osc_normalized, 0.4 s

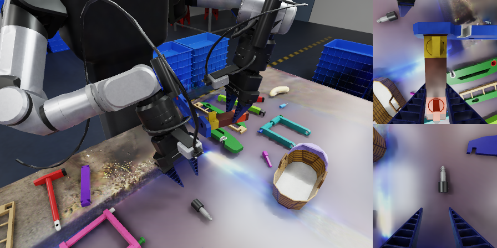R 424 -64 73, 49 15 -86, 0 -99 -17, 49. L 387 128 167, -7 -25 -97, -96 28 0, 32. Camera 720 -321 550, -61 51 -60, 64 77 0

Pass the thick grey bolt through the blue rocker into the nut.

[0.084, -0.043, -0.043, -0.192, -0.012, -0.019, 0.07, 0.000, 0.000, 0.000, 0.000, 0.000, 0.000, 1.00]
